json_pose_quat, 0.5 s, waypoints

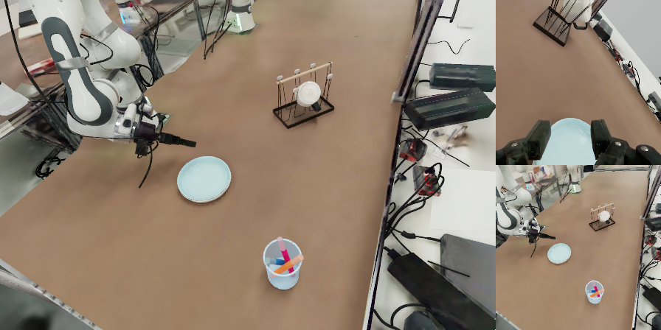R 366 -101 113, 77 44 -46, 64 -44 63, 46. Camera 889 -582 738, -36 56 -75, 89 43 -11
{"arm": {"position": [0.366, -0.101, 0.113], "rotation": [0.070, 0.677, 0.524, 0.512], "gripper": 0.046}}

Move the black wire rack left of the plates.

{"arm": {"position": [0.393, -0.066, 0.142], "rotation": [0.087, 0.464, 0.713, 0.518]}}
